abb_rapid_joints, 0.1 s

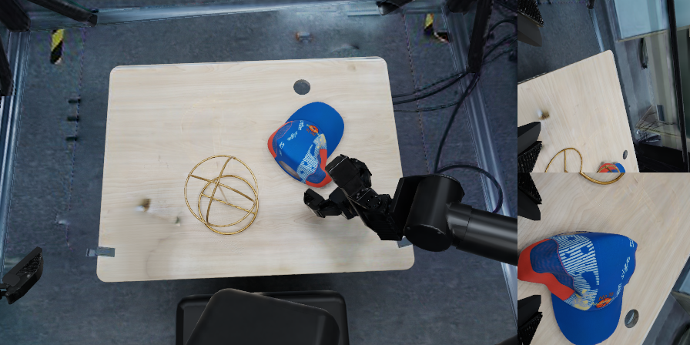R joints 84 -110 -61 -134 -90 26 -32, 409 -155 77, 55 33 -76, 62 -78 11, 82. L joints 25 27 75 -151 8 76 -88, 265 443 275, 76 -32 -57, -39 -92 0, 82. Camera 168 6 1006, 27 -1 -96, -4 -100 0
T_ROB_R: MoveAbsJ [83.6,-109.7,-61.3,-133.7,-90.2,26.4,-32.3], vmax, fine, tool0;
T_ROB_R: g_MoveTo 82.4;
T_ROB_L: MoveAbsJ [24.8,27.4,75.0,-151.4,7.7,75.9,-88.1], vmax, fine, tool0;
T_ROB_L: g_MoveTo 82.4;

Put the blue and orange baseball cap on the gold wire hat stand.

T_ROB_R: MoveAbsJ [84.3,-110.4,-60.8,-133.6,-89.3,26.1,-33.6], vmax, fine, tool0;
T_ROB_R: g_MoveTo 82.2;
